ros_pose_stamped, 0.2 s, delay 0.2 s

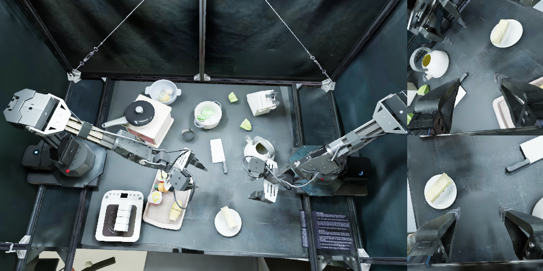R -93 -197 91, -7 56 -82, 96 -17 -20, 62. L -76 -15 142, -14 -78 -61, -75 49 -45, 58. Camera -320 -19 1040, 41 0 -91, 3 -100 2
right_pose: {position: {x: -0.0933, y: -0.1975, z: 0.0911}, orientation: {x: -0.751, y: -0.590, z: -0.153, w: 0.254}}
right_gripper: {position: 0.0620}
left_pose: {position: {x: -0.0758, y: -0.0148, z: 0.1416}, orientation: {x: 0.343, y: -0.828, z: 0.373, w: 0.240}}
left_gripper: {position: 0.0581}

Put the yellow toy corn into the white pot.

left_pose: {position: {x: -0.1201, y: 0.0221, z: 0.1187}, orientation: {x: 0.152, y: -0.942, z: 0.250, w: 0.163}}
left_gripper: {position: 0.0569}
